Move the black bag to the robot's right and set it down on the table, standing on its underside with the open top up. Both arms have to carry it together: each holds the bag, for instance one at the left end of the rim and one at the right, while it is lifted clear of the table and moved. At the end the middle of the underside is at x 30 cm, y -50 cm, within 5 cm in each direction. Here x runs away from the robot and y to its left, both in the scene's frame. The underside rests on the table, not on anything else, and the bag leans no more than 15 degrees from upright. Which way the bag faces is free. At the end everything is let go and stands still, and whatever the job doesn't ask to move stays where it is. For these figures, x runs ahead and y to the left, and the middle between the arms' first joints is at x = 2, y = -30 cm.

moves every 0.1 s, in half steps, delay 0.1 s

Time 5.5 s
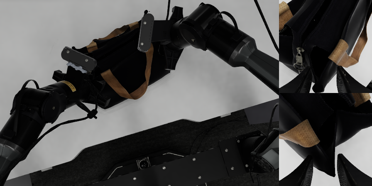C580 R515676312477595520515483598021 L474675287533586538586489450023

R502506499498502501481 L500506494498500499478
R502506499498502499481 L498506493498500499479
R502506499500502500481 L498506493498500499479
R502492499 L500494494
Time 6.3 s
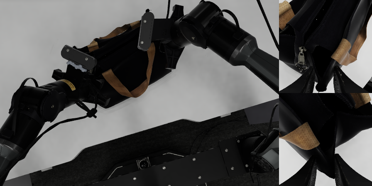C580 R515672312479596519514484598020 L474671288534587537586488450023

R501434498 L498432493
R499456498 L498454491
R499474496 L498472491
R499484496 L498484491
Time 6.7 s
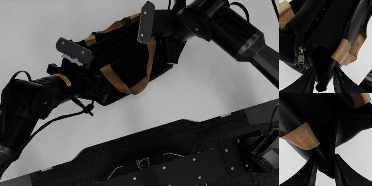C580 R515665312479596519514484598020 L474664288533587537586488450023

R499488496 L498486491
R499488498 L500486492
R499488498 L500486492
R499488498 L500486492
R499488498 L500488492
R499488498 L498488491
R501490498 L500490494
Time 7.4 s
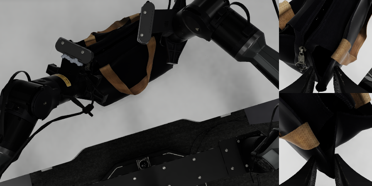C580 R515664312479596519514484598020 L474664288533587537586488450023

R500492500 L499490496
R500496500 L499492496
R500496500 L499492496
R499496502 L499492496
R498496501 L499494496
L499494496
L499494496
L499494496
L499494496
L499494496
L499494496
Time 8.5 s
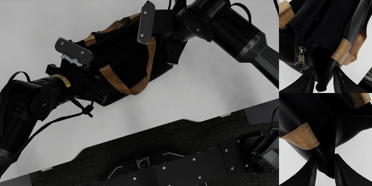C580 R515664312478596519515484598020 L474663287533587537586489450023

L501496498
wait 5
R518500501 L519498497
R537500500 L538498498
R564502501 L565498499
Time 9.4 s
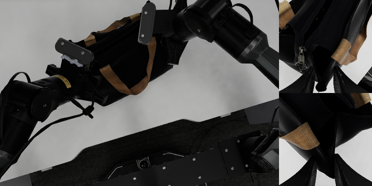C580 R517663311478596519514483598020 L475662287533587538586489450023

R582504504498500499490 L582502502
R590506504 L591506502
R567506504 L567506504
R567508504 L567506504
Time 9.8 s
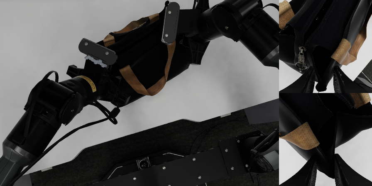C580 R530662311478596519514484598020 L488662286533587537586489450022

R574506504 L573508506
R586506503 L588508506499500502490
R568506502 L567508504
R568510500498500501490 L568512502
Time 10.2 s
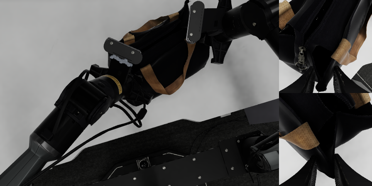C580 R542662311477596519514484598020 L500662287533587538586489450022

R573514498 L575516500
R585516499 L585518501
R561512498 L562516501
R557524497 L558528501498500501490
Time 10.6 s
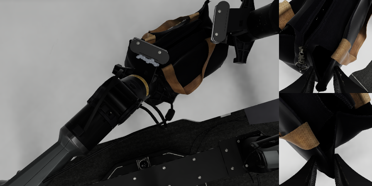C580 R554663312477596519514484598020 L512663287533587538586489450022

R561536498496500501490 L562540503
R554534498 L553538502
R537540500 L538548504
R524550503 L525556507
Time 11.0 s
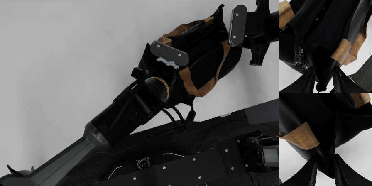C580 R562668311477596516513487598019 L521667286533587536586488451022

R513546504 L514554508
R506540502 L506548508
R501530502 L502538507
R499526502 L500534506
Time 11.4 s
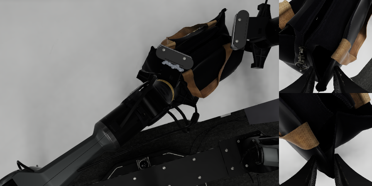C580 R564673311477596517514486598019 L523672286533587536586488450022

R499520502499500502540 L500528506499500502540
R499516502499500502540 L498524506499500502540
R498514499498500501535 L498520506501500502533
R496516491493498502515 L498520506501502504513
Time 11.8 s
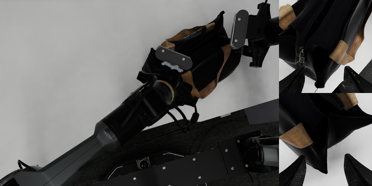C580 R564673313477595521515482597059 L523673286533587536587487452060

R497516487491496502500 L498522506503504505500
R497516487491496502500 L498522506503506505500
R497516487491498502500 L498522506503506505500
R497516487492496500500 L498522506503506505500
